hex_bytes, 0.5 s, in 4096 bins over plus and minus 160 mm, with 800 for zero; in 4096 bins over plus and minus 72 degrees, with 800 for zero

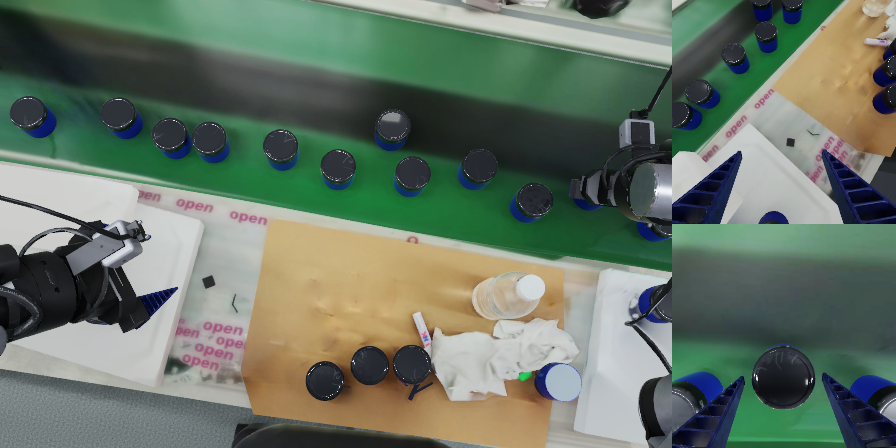R 439 985 267, 2 94 34, 100 1 -9, 81. L -242 826 120, 55 77 32, 50 0 -87, 81. Camera 1023, 0 98 21, 100 0 0

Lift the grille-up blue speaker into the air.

54B8963AF89A7FA64935180080080080080080034B
